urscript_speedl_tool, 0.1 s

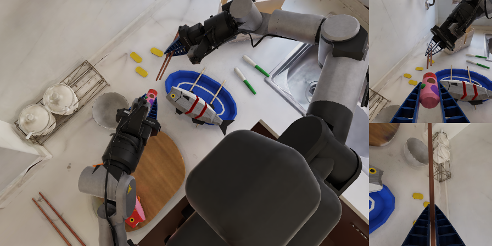R -53 905 428, -84 51 -18, -53 -71 46, 7. L -101 822 242, 27 38 88, 94 8 -33, 28. Camera 1240, 0 98 21, 100 0 0

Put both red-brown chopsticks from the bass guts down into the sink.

speedl(in_tool([0.039, -0.075, -0.058, 0.10, 0.18, -0.33]), a=5) # right
rq_move(255) # right
speedl(in_tool([-0.007, 0.000, -0.001, 0.00, 0.00, 0.00]), a=5) # left
rq_move(212) # left
